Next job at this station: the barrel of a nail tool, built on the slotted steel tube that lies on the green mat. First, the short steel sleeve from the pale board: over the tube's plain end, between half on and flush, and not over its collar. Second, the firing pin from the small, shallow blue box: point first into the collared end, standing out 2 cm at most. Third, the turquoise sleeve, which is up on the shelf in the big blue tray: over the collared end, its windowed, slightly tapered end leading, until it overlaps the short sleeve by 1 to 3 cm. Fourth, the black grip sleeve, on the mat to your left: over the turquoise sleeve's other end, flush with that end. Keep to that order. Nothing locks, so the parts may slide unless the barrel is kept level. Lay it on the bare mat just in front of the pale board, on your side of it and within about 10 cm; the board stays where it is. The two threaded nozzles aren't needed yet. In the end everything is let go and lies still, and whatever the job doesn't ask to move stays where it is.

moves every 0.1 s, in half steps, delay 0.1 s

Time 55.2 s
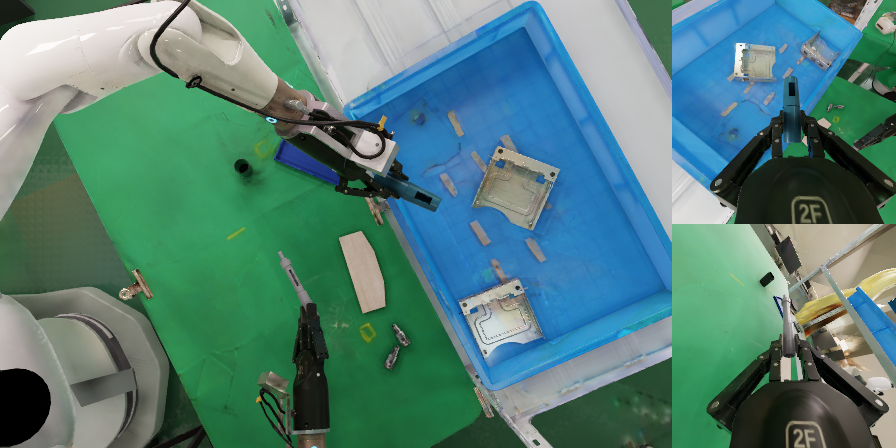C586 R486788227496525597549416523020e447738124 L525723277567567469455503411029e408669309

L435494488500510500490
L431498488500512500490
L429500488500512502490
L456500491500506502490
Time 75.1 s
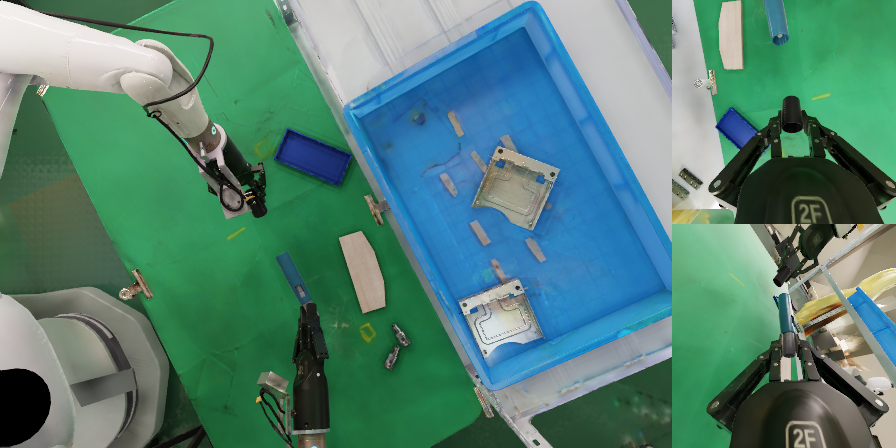C586 R486788227496525597549416523020e447738124 L457790276525590463406513468033e384687324

L517492457469494482490
L518494465471492484490
L511496481481494489490
L511496485483496491490
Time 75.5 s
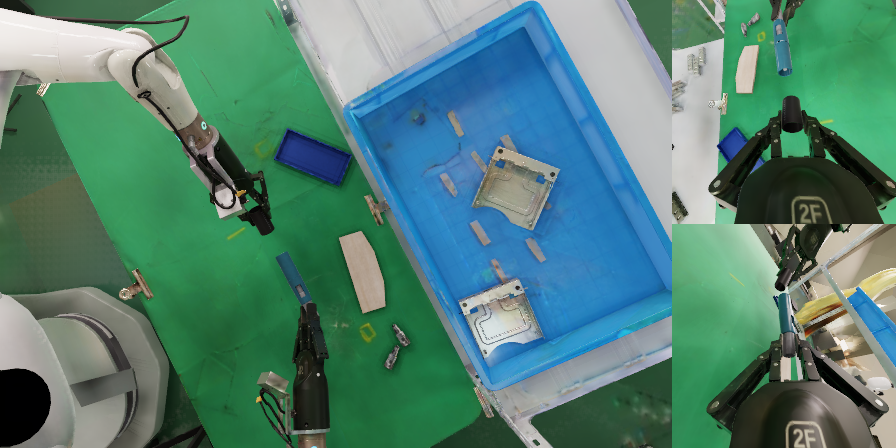C586 R486788227496525597549416523020e447738124 L460788268537577447409518463033e374696326

L513496483479496491490
L509500485478496493490
L505498488486498495490
L507496488488498495490
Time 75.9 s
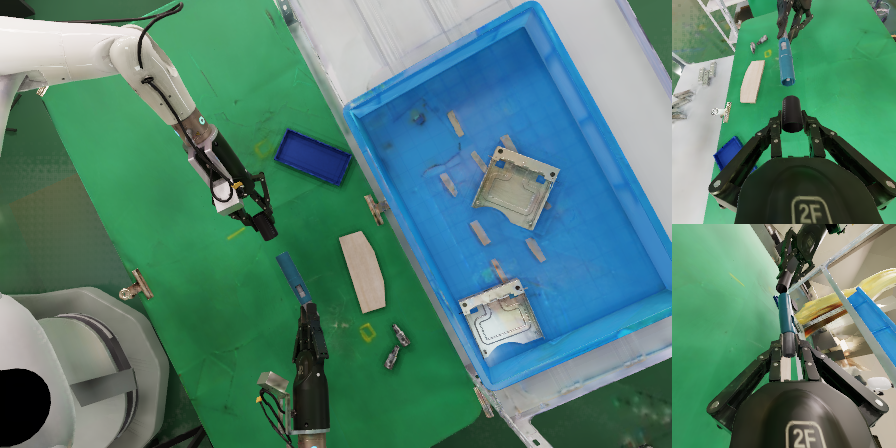C586 R486788227496525597549416523020e447738124 L462788265542567439411519459033e371702325

L507496486486498493490
L505500486484498495490
L505498490490498497490
L505496490492498498490
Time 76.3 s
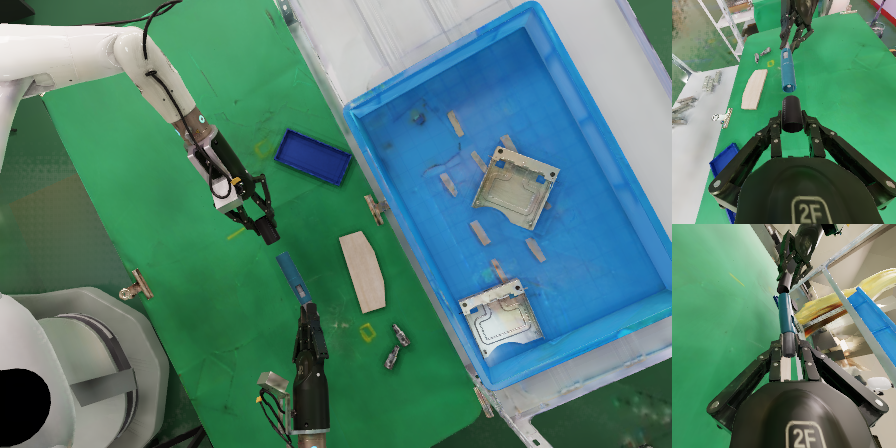C586 R486788227496525597549416523020e447738124 L463788263545559434412519457033e370707324

L505496490490500495490
L500500494494500498490
hold
L502496498
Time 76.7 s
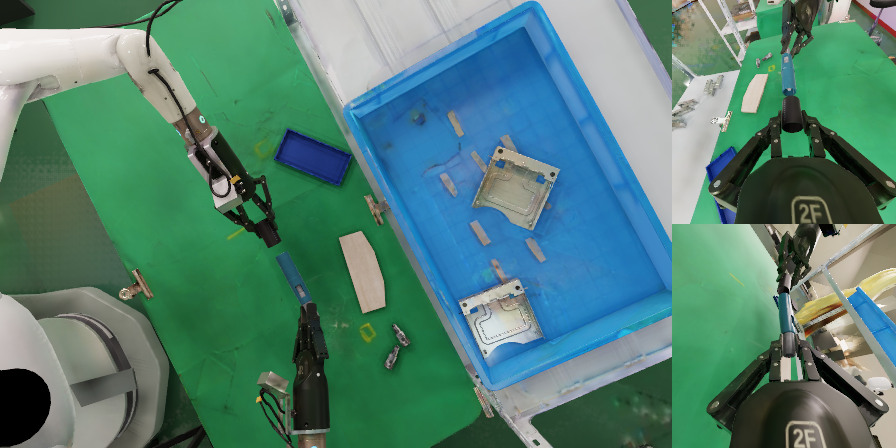C586 R486788227496525597549416523020e447738124 L464787261547556431412519456033e371709323

hold
hold
L504498496
L506500492
L509500487498500500490
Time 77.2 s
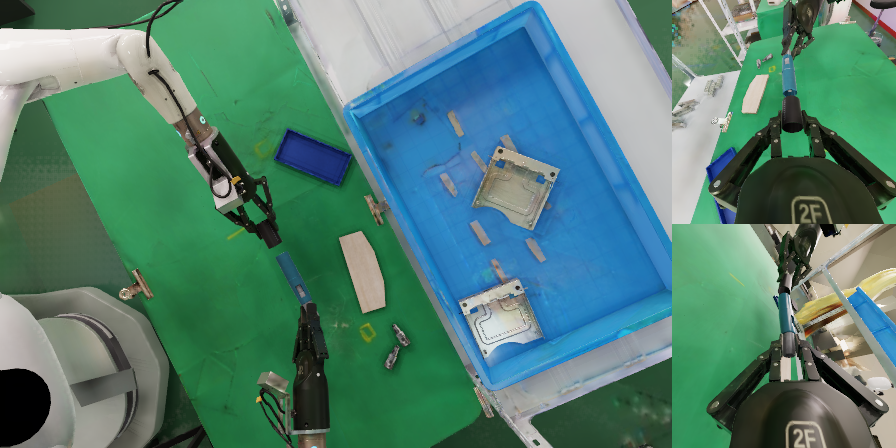C586 R486788227496525597549416523020e447738124 L464787261547555431413519455033e371709323

L507502486
L507502486
L505502490
L503502488
